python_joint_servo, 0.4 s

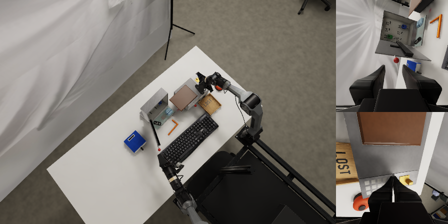R joints -12 116 -87 0 45 -92, 476 -312 109, 37 -1 -93, 93 0 37, 0. L joints -14 56 -8 2 -34 76, 286 230 219, 96 -24 -17, -21 -16 -96, 41. Camera 189 252 1434, 21 -19 -96, -68 -73 -1
right.servo_j([-0.202, 2.030, -1.517, 0.005, 0.781, -1.599])
right.gripper.move(0.000)
left.servo_j([-0.239, 0.983, -0.143, 0.041, -0.596, 1.332])
left.gripper.move(0.041)

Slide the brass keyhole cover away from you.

right.servo_j([-0.222, 2.092, -1.612, 0.020, 0.736, -1.624])
left.servo_j([-0.232, 0.979, -0.135, 0.052, -0.588, 1.318])
left.gripper.move(0.042)
